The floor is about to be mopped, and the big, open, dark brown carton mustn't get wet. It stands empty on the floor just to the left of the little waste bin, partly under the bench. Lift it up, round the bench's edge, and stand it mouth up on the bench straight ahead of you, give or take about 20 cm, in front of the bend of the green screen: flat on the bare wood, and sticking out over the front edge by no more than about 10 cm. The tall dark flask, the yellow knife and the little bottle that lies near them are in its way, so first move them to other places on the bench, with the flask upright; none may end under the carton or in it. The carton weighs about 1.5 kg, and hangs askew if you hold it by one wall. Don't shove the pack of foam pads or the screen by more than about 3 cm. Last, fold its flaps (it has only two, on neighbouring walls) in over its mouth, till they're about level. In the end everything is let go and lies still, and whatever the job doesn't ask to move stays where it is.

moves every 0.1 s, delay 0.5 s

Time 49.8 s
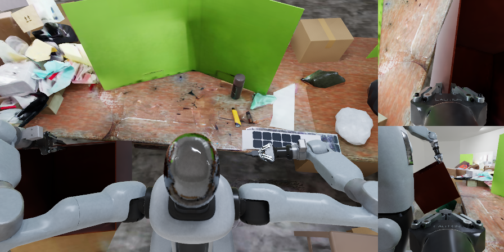C558 R557739355402521504504500600000e632670281 L357723362520593531521527406016e390630265

L507489521501501500490
L509488523
L515484531501502500490
L509488523
L508488521501501500490e506492518
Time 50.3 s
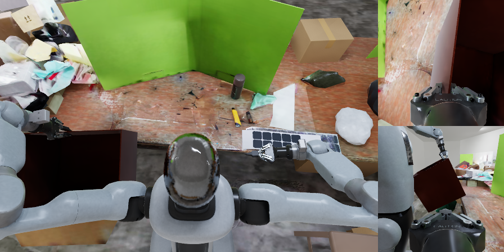C558 R557739355402521504504500600000e632670281 L363717373521593531518527405016e388630272

L510488524500501500490e508490525
L515483530501502500490
L508486522
L508486520501501501490
L511486523
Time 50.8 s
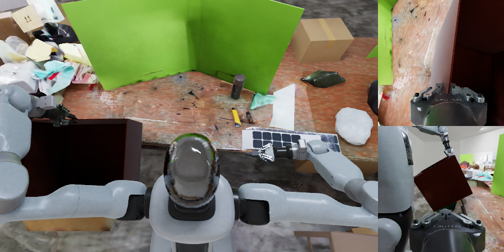C558 R557739355402521504504500600000e632670281 L368713384522593529515526405017e388628281

L517482530501502500490
L510486522
L509486520e512492518
L513485522500500500490e516490524
L518481528500502500490
